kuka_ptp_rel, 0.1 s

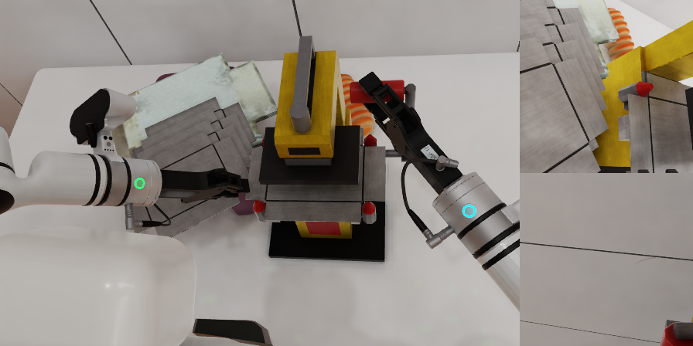R joints -2 73 -137 -95 39 -48 89, 382 -171 343, 78 61 16, 21 0 -98, 43. L joints -34 -98 -71 -122 130 -80 -71, 327 18 214, 35 -54 -77, 1 -82 58, 17. Camera -1 -197 859, 46 24 -85, 12 -97 -21

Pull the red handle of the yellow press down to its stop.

R: PTP_REL {A1 -0.13, A2 0.01, A3 -0.07, A4 0.00, A5 -0.06, A6 -0.08, A7 -0.05}
R: GRIP(43.6)
L: PTP_REL {A1 0.26, A2 -0.05, A3 0.06, A4 -0.28, A5 0.09, A6 0.00, A7 -0.15}
L: GRIP(16.7)
